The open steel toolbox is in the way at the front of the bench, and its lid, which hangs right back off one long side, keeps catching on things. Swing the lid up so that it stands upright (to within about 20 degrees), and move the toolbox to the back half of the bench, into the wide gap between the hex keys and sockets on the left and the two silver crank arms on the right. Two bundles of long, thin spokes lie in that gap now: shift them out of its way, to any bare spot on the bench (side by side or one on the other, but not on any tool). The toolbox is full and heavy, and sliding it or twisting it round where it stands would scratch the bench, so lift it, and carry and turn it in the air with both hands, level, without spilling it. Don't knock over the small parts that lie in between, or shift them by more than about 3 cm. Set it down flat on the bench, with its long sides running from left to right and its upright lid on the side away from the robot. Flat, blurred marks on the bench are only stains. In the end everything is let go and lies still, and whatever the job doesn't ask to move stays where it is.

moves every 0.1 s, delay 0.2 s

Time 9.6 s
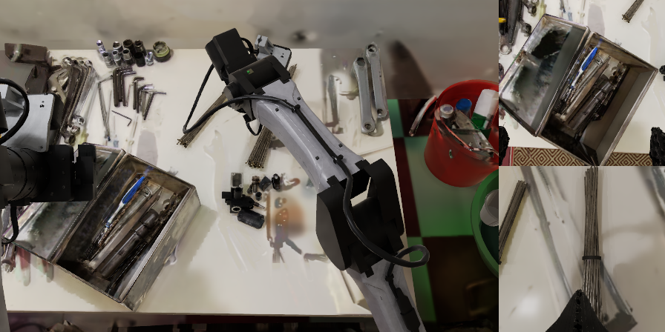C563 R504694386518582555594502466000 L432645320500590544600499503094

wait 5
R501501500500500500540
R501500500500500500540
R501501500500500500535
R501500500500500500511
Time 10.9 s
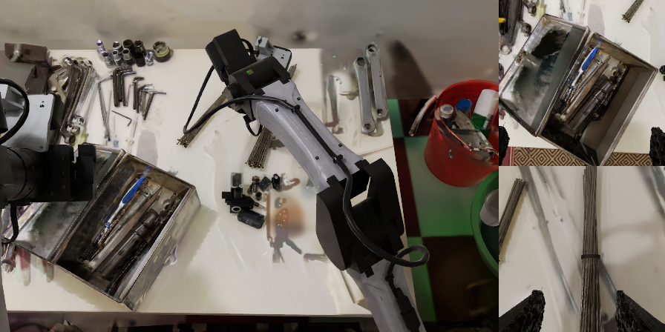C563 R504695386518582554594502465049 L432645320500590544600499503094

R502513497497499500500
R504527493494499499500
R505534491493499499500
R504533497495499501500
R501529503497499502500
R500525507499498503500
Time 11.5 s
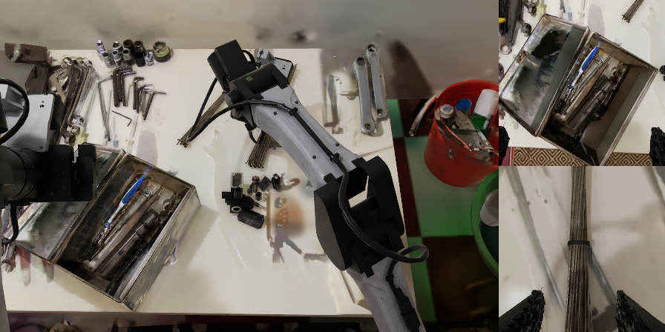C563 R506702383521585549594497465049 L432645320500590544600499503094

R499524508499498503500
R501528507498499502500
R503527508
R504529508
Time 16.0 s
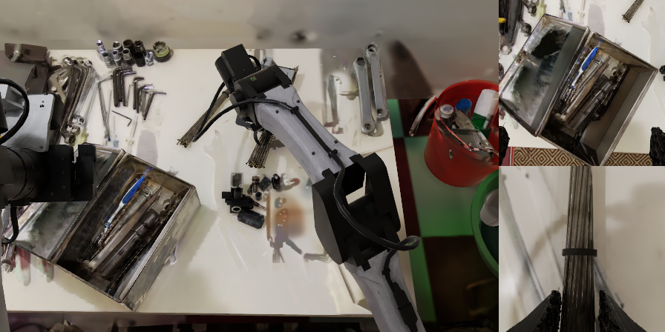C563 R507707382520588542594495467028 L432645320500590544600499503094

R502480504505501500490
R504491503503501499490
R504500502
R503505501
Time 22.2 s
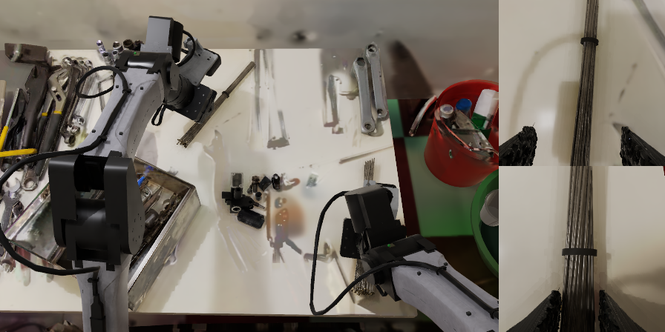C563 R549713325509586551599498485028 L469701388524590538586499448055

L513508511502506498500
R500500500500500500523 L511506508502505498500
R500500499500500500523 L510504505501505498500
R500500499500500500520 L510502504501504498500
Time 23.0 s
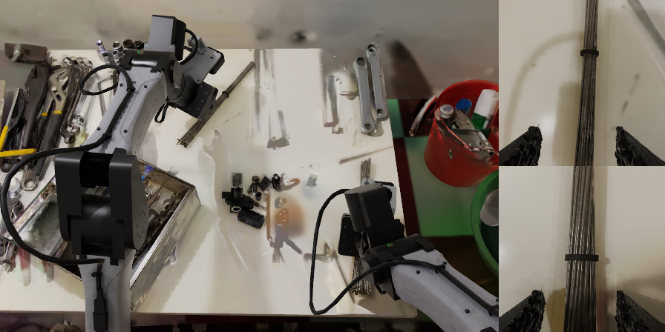C563 R548713326507585552599500486049 L470703391525589538584499446051

R501502496 L506502502
R501502496 L503499502
R501502496 L501499502
R501502496
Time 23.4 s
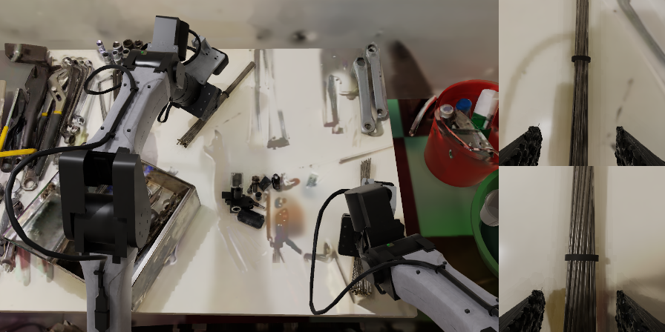C563 R548713326507585552599500486049 L472704391528588538583498444051

R501501497
R501501497
R501501498
hold
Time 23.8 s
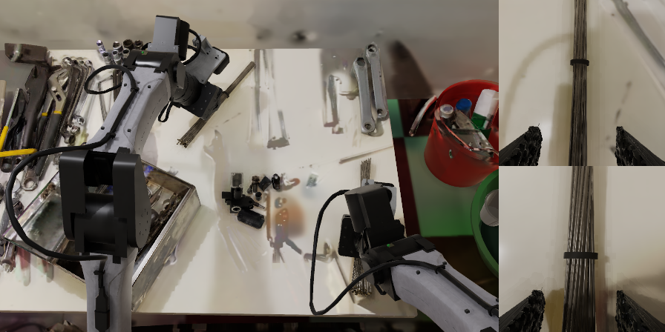C563 R548713325507585552599500486049 L473704391528588538582498443051

hold
hold
hold
hold
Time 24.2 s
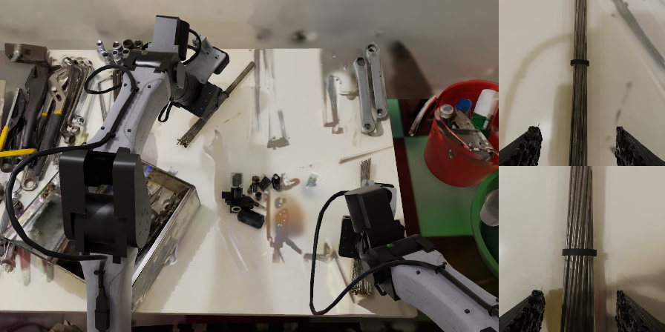C563 R548714325507586551599500486049 L473704392528588538582498443051

R500484500 L501509502
R500469500 L502518505
R500461502 L503522506
R506455506502497500500 L504524505
R514458502500495500500 L505521505500501500500
R516465498499493499500 L505516505
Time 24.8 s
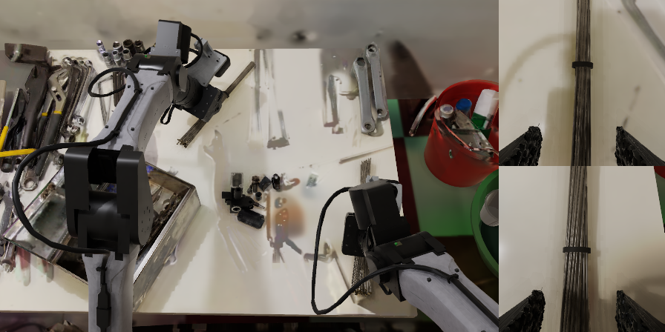C563 R549706324507585552599500486049 L473708393528588538582498443051

R519466497500490499496 L505513504
R521467497500486500500 L505511504
R522469498501486500500 L505508503
R521467500502484500500 L505504503
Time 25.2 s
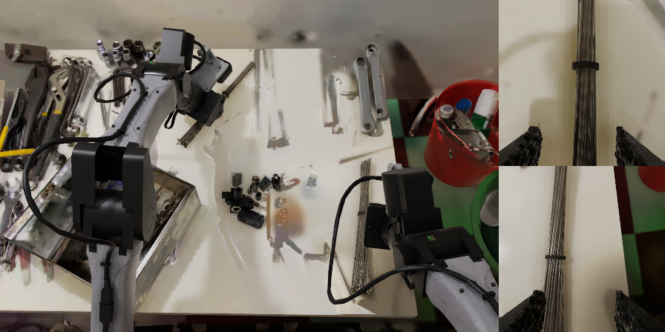C563 R556696324506585552599499489047 L474714394528588537582498443051

R519466501502482501500 L504504500
R518467502503483501500 L503504499
R516467502504482501495 L503504498
R514468501504481501495 L503504497
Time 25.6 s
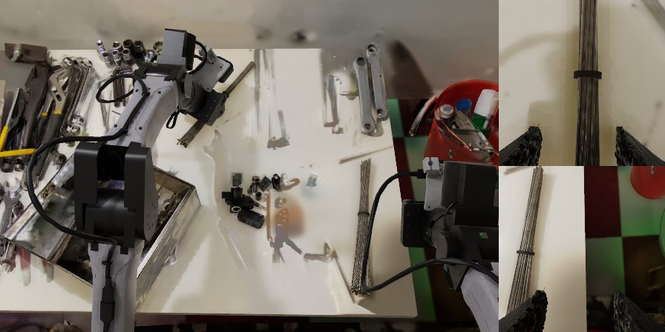C563 R568688323503585552600499497046 L474715396529588539582498443051

R511472502503484501500 L503504497499500501460
R506476504503486501500 L502504497499500501460
R498487505502488501500 L501497497498500501468
R495493504501491502500 L499489497498499501481
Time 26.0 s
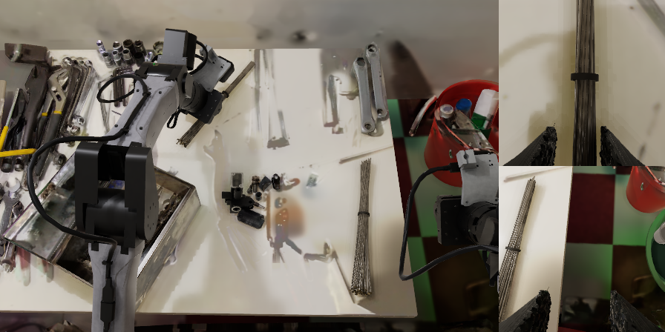C563 R576680322497584555600499507041 L475715396529587539582499443025

R495494506501494502500 L497480495498499501481
R496493507501496502500 L496473493498499501481
R497493508502497502500 L495469494
R498492508502498502500 L494466494
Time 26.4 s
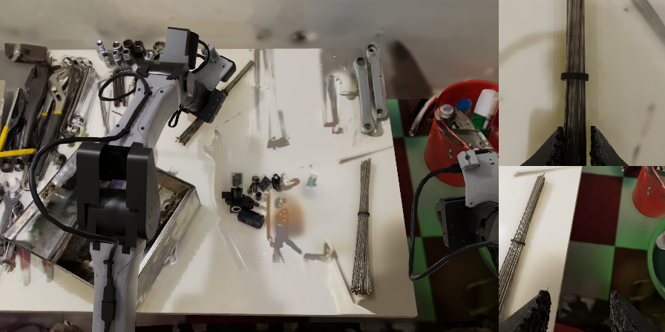C563 R575679321493584554599499514041 L475714395529588538582498442019

R498493507503499501500 L494464496
R499495505 L494463496
R499498503 L494460498504499500490
R500498502 L494459499504499499490
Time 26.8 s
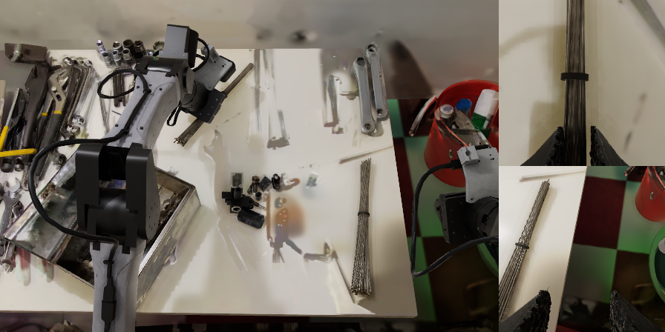C563 R575678322491583554599500516041 L475713393528590534582496442019

R500498502 L493456498505499499490
R500498502 L493453498505499499490
R500498502 L494453498505499499490
R501499502 L495453499505500499490
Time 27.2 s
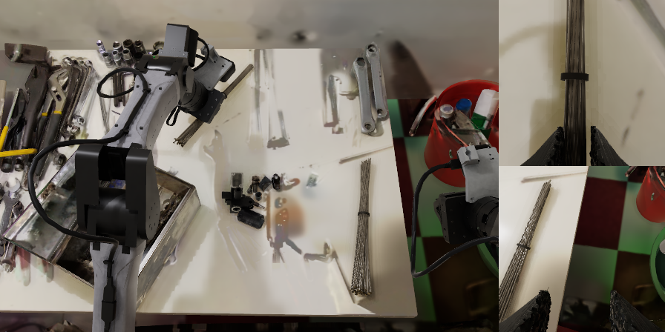C563 R574678323491583555599500516041 L475713393528590533582496442019

R502499501 L496454500506500499490
R501499501 L496455501506500499490
R501499502 L496456501507500499490
L496456502507500499490
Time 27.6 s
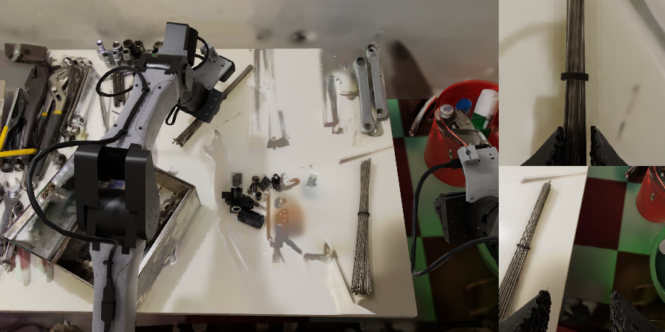C563 R574678323491583555599500516041 L475712392528590532582495442019

R501499501 L497458503507500499490
R501499501 L497467503506499499490
L497480503504499499490
L497494501
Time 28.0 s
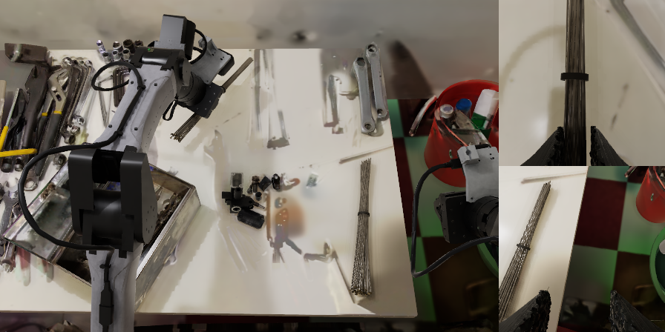C563 R575678323491583555599500516041 L475704392528589535581497442019

L497504500
L499506500
L500506500
L501506499
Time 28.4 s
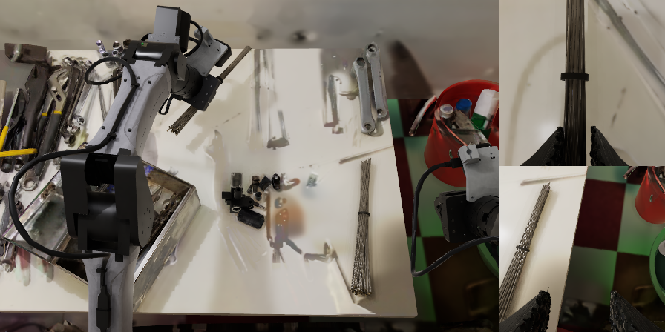C563 R575677323491583555599500515041 L474699393529588539582499443019

L501506499
L501506499
L501506499
L501506499
L501506499
L501505499
L501504500
L501502501
L501502501
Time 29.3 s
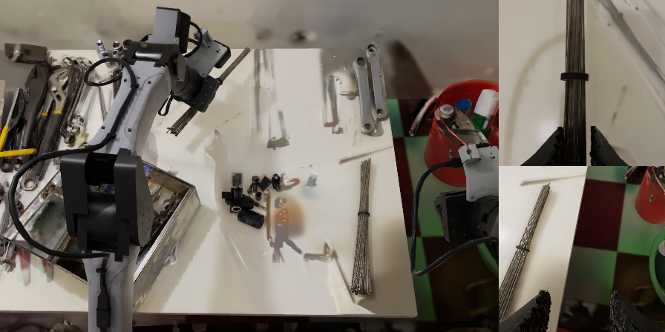C563 R575677323491583555599500515041 L474700392528588538582498443019

L501502501
L501502501
L501502501
L514499494500498500490
L527497486500496500490
L536493480500494500490
L531481486503495501490
L530467492507494501490
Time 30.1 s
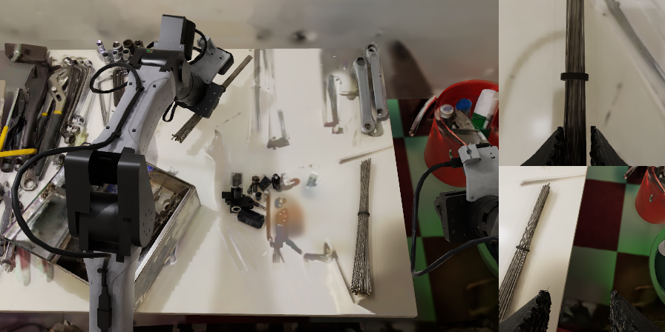C563 R575677323491583555599500515041 L477705389528590534583495444019

L526463494509491501490
L525467489507489502490
L517474492506490503490
L521477488506491502490
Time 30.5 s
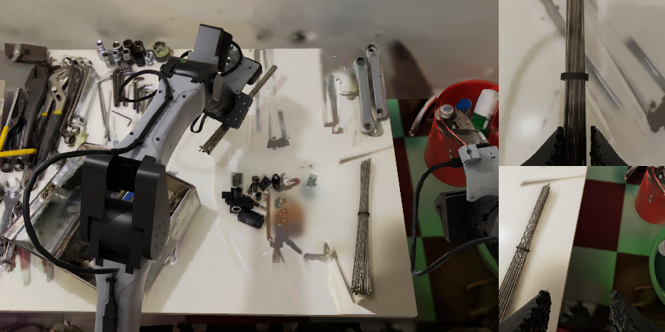C563 R575677323491583555599500515041 L490703383528590534584494446019

L522479484505490502490
L523478480505488503490
L518475489507490502490
L517475486507490502490
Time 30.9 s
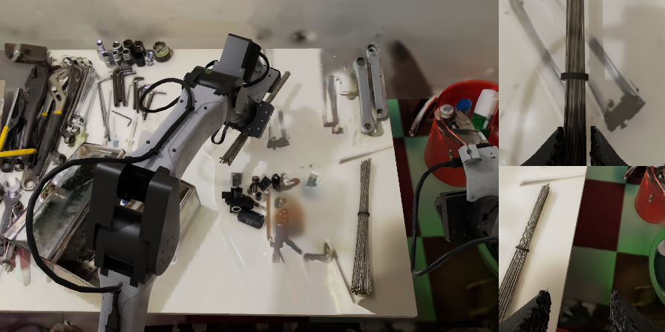C563 R575677323491583555599500515041 L499703377525590535587494451019

L514478482507489502490
L515480476507488502490
L511480484507490502490
L513480482508490501490
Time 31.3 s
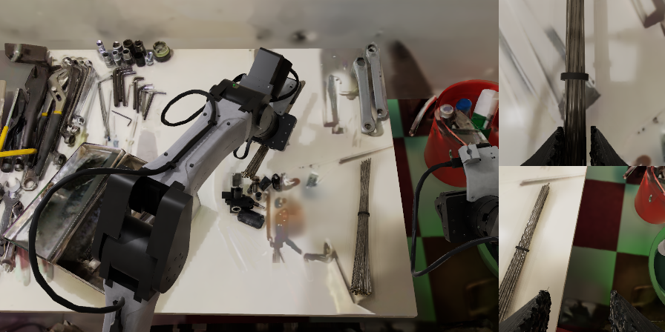C563 R575677323491583555599500515041 L507702369523591536590495456019

L510481480508489501490
L509484472507488502490
L506482483508490502490
L507483482508490501490
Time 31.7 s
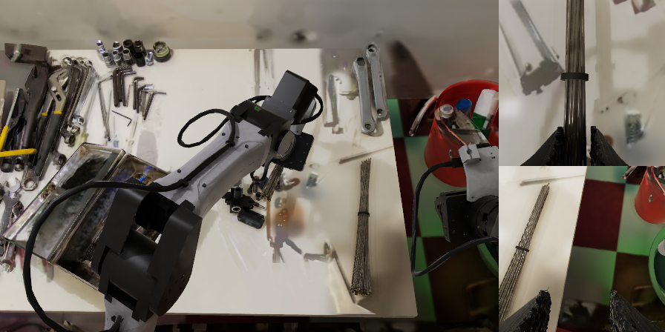C563 R575677323491583555599500515041 L513702359520591536592496461019

L504485479508489501490
L503488472508487502490
L502485481508489501490
L505485481509490501490
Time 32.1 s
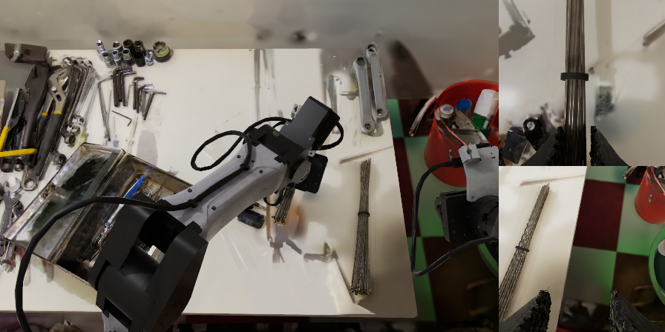C563 R575677323491583555599500515041 L518703349517591537594497466019

L504486480509489501490
L503489473508488501490
L501487481508490501490
L502491481508490501490
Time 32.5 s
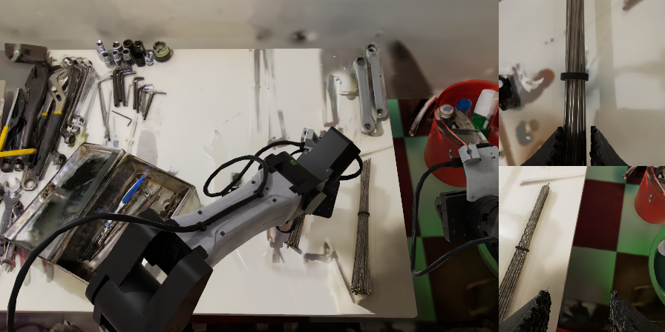C563 R575677323491583555599500515041 L522705336514591539596498472019

L501494482509489501490
L499498479509488502490
L499496484508490502490
L498497495508492501490
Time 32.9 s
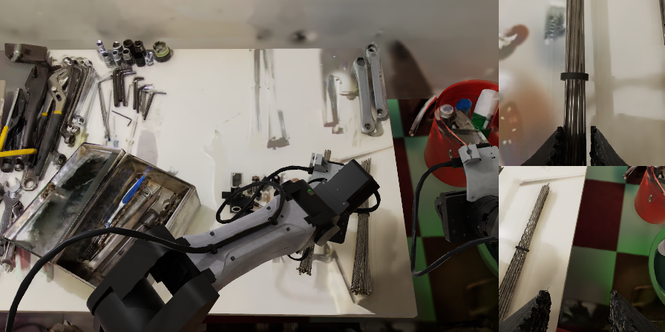C563 R575677323491583555599500515041 L525707328512591539597498476019

L494499505509493500490
L491503508509494501490
L491504507509495502490
L494501508508496502490
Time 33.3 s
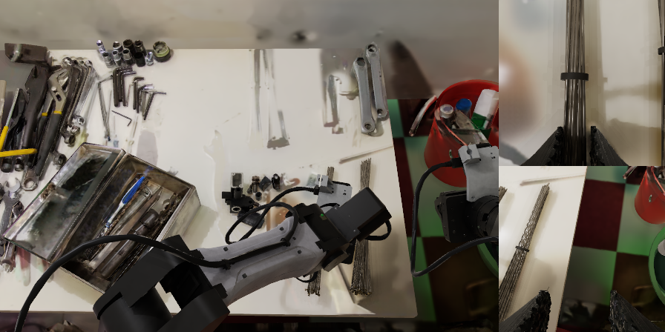C563 R575677323491583555599500515041 L527711322511591540598498479019

L493502507507496503490
L492503506506497504490
L492506505506497504490
L491508504505497505490
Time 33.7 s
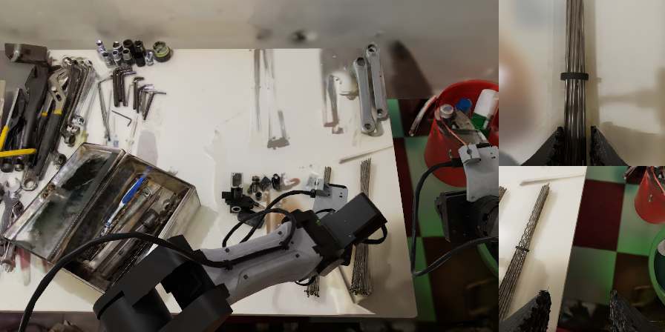C563 R575677323491583555599500515041 L527713322512590542598496481019

L491509504505497506490
L490508503504497506490
L490508503504497507490
L490508503504498507490
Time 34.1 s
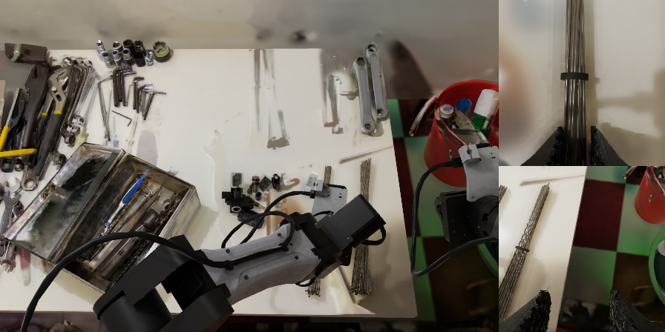C563 R575677323491583555599500515041 L527714323513589544598495481019

L489508503504498507490
L490507503504498507531
L489507503503498507531
L490507502503498507525
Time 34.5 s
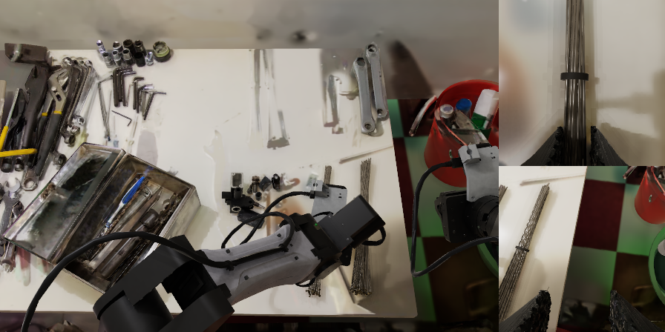C563 R575677323491583555599500515041 L527714323514588545598494482021

L491506502502498506500
L493504501501499505500
L494503500500499503500
L495503499
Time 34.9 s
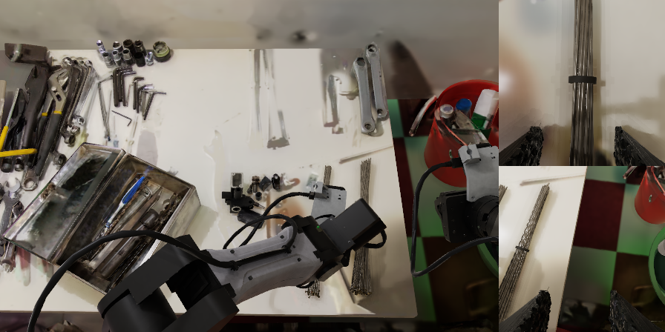C563 R575677323491583555599500515041 L526715324510588547598499483049

L496503498
L496502498
L497502498
L498502498
L498502498
L498502498
L498502498
L498502498
L498502498
L498502498
L498502498
L498502498
L498502498
L498502498
L498502498
L498501498
L498502498
L498501498
L496487498
L494472498498499501500
L493458497
L497458499
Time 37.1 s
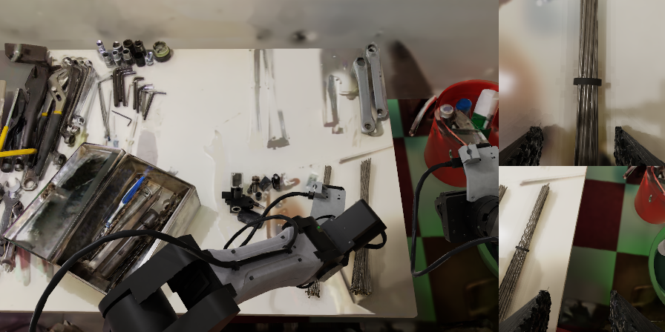C563 R575677323491583555599500515041 L525715324507588548599501484049

L495450503501497493500
L491443506502493489500
L485438508502490487500
L491446509503492487500
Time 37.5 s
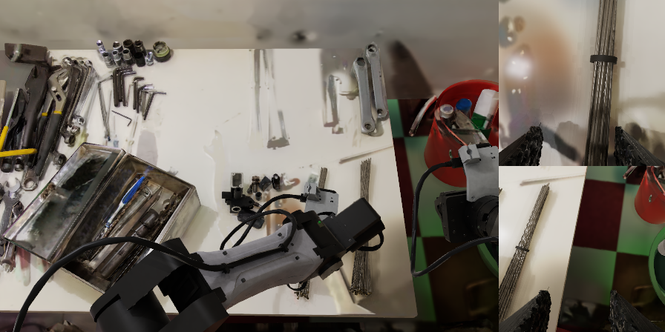C563 R575677323491583555599500515041 L518711320498591541599508485049

L490450507502492488500
L487453505501491488500
L481448505500490488500
L489451507502492487500
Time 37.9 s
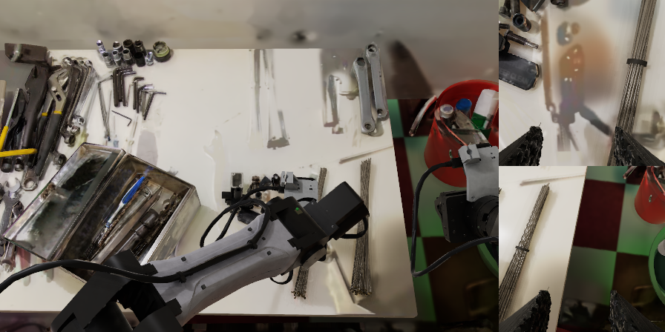C563 R575677323491583555599500515041 L510702319496592538600506495049

R486500504500496500500 L487453507502492487500
R472501507500493500500 L484456506502491487500
R460501510500491501500 L477455507502489487500
R471500508501495501500 L485459508503492488500
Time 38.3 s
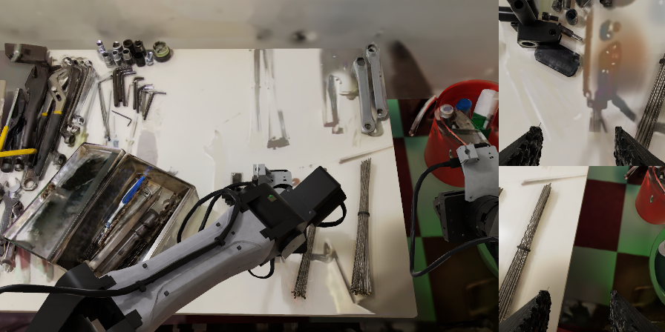C563 R573677323490583555598500518041 L501695318494594533600504505049

R474498510502497500500 L483464507503493488500
R471498512502497500500 L479468507502492489500
R463497515502494500500 L471467508502490488500
R474498513502497500500 L480471507504493489500
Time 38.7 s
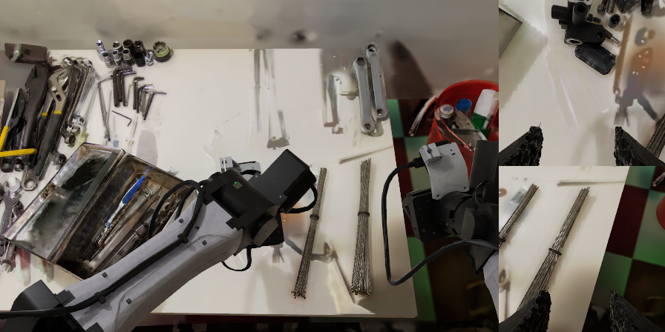C563 R561678324484584552596501528041 L491689317493596529599502516049

R475499515502498500500 L479476505503495490500
R472499517502497500500 L475482504502495491500
R463499519502494501500 L466485505501493491500
R473496517502497501500 L476483506503496492500
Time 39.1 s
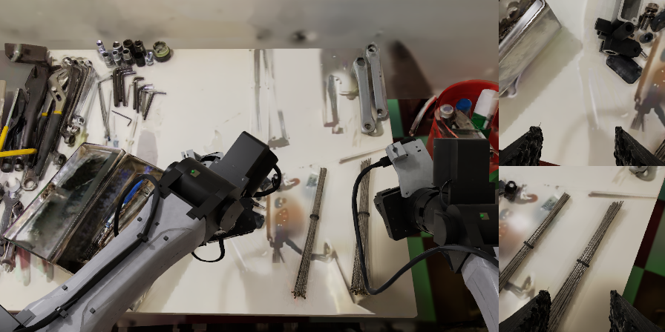C563 R550678326479583551593501537041 L481685318494597526596499528049

R473493520504497501500 L478483505504497492500
R469489522505496501500 L476484506504497491500
R460489525505494501500 L467484507503495491500
R470489522505497501500 L476484508504497493500
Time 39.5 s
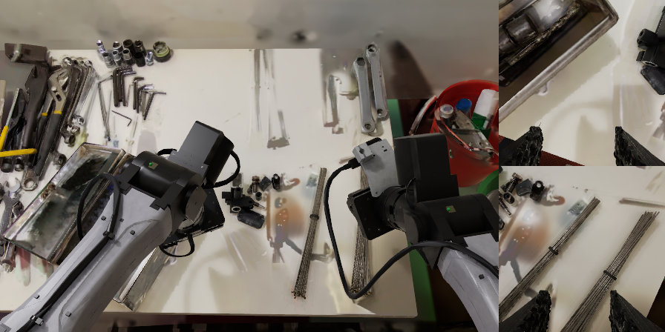C563 R539681326475584547590502544041 L469685317494598520592498538049

R470490522505497501500 L479484507505499493495
R467490522505496501500 L476484507505499493495
R458490524505494501500 L466484509504496492500
R468490522504496502500 L475483509506497494500
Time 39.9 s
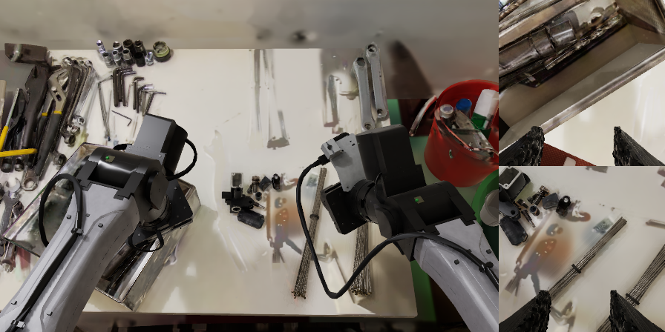C563 R529681329471584546586502551041 L458685316495599514588498547046

R468490522505496502500 L478483510506499494500
R465490522504496502500 L476482512506499494500
R455491523504493502500 L466482515506496494500
R465492520504495502500 L474482517507498496500
